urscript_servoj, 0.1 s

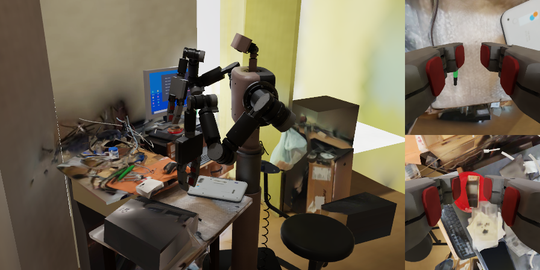R joints -29 74 -131 121 66 -129 -128, 401 -317 244, 21 10 -97, 41 -91 -1, 45. L joints -129 -87 139 -120 -45 130 -31, 346 264 110, 3 -9 -100, -74 -68 4, 34. Camera 440 1775 919, -10 -93 -34, -99 10 0
servoj([-0.5011, 1.2924, -2.2908, 2.1093, 1.1485, -2.2541, -2.2292]) # right
rq_move(147) # right
servoj([-2.2462, -1.5163, 2.4176, -2.0862, -0.7820, 2.2708, -0.5326]) # left
rq_move(174) # left

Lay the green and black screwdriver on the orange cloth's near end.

servoj([-2.2321, -1.4922, 2.4154, -2.0946, -0.7807, 2.2719, -0.5101]) # left
